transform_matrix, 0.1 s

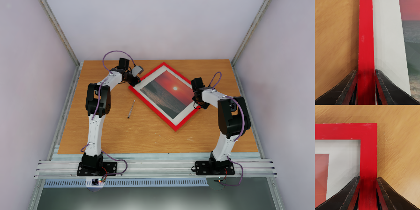R 387 -297 41, 35 -36 -86, -72 -69 -1, 21. L 569 121 29, 42 -47 -77, -73 -69 2, 21. Camera -174 2 948, 51 -1 -86, -1 -100 1
right matrix: 0.591 -0.725 0.355 0.387 -0.628 -0.689 -0.361 -0.297 0.506 -0.010 -0.862 0.041; gripper: 0.021
left matrix: 0.543 -0.727 0.421 0.569 -0.552 -0.687 -0.473 0.121 0.633 0.024 -0.774 0.029; gripper: 0.021

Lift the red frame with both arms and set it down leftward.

right matrix: 0.603 -0.738 0.304 0.375 -0.640 -0.675 -0.367 -0.298 0.475 0.027 -0.879 0.005; gripper: 0.000
left matrix: 0.534 -0.736 0.416 0.567 -0.559 -0.677 -0.480 0.120 0.634 0.024 -0.773 0.004; gripper: 0.000
